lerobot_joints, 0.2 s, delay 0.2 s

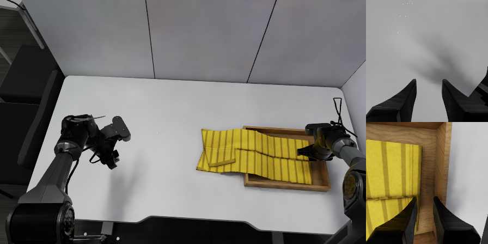R joints -5 109 -63 -20 43 5, 353 -400 50, 10 -23 -97, 0 -97 23, 23. L joints 4 83 -56 -10 62 65, 274 294 148, 9 -14 -99, -82 -57 1, 38. Camera -50 50 960, 49 3 -87, 7 -100 0
{"right_j1.pos": -5.5, "right_j2.pos": 108.6, "right_j3.pos": -63.1, "right_j4.pos": -19.6, "right_j5.pos": 42.8, "right_j6.pos": 5.3, "right_grip.pos": 23, "left_j1.pos": 4.2, "left_j2.pos": 83.4, "left_j3.pos": -56.3, "left_j4.pos": -10.3, "left_j5.pos": 61.5, "left_j6.pos": 65.2, "left_grip.pos": 38}

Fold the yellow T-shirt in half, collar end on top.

{"right_j1.pos": -0.6, "right_j2.pos": 100.2, "right_j3.pos": -66.6, "right_j4.pos": -13.0, "right_j5.pos": 54.0, "right_j6.pos": 6.0, "right_grip.pos": 29, "left_j1.pos": 4.2, "left_j2.pos": 83.4, "left_j3.pos": -56.3, "left_j4.pos": -10.3, "left_j5.pos": 61.5, "left_j6.pos": 65.2, "left_grip.pos": 39}
